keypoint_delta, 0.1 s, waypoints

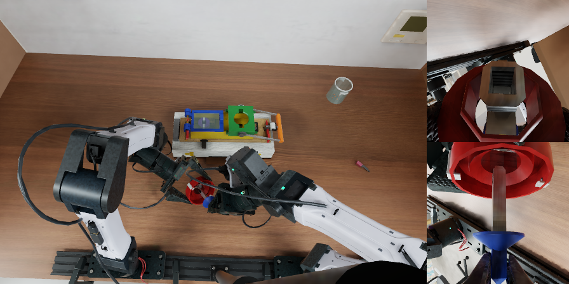R 19 691 166, -63 78 -3, 78 63 5, 10. L -26 734 225, 81 39 -43, 58 -46 68, 79. Camera 836, 2 89 45, 100 -2 0

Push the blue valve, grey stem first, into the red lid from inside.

R498506505508506499492494497 L501499501474521470521483526
